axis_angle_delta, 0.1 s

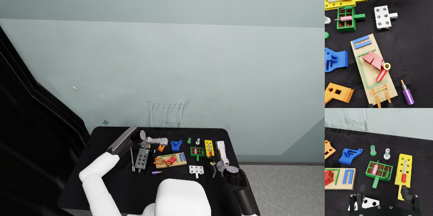R 469 -254 216, 79 19 -59, 23 -97 0, 68. L 492 113 141, 3 -45 -89, -99 11 -9, 30. Camera -79 65 1197, 70 2 -71, 5 -100 3

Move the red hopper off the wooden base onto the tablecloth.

right rotation: 0.84 0.49 -0.22 0.1
left position: 0.4 -1.5 -0.8; rotation: 0.24 0.05 -0.97 9.8; gripper: 3.0
